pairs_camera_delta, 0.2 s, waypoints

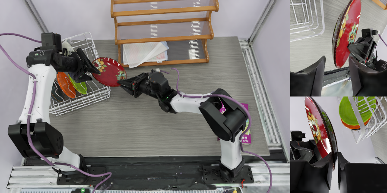R -102 -59 925, -82 -36 45, -1 79 61, 6. L -210 -93 866, 46 -5 89, 71 -58 -40, 42. Camera 958, -4 -49 -87

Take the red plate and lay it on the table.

R: position x=+64 y=+21 z=+31 rotation rx=-0.6 ry=+10.0 rz=-6.0 grip=-6 | L: position x=-54 y=+6 z=-11 rotation rx=-3.7 ry=-15.8 rz=+3.4 grip=-1
